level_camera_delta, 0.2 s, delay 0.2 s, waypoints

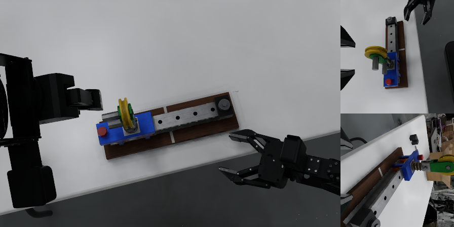R 121 780 139, -86 43 29, 32 0 95, 68. L -131 553 175, 33 91 25, -93 35 -6, 36. Camera 825, 0 96 28, 100 0 0

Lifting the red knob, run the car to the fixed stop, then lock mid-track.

R499501500500500500501 L496498502524562506499
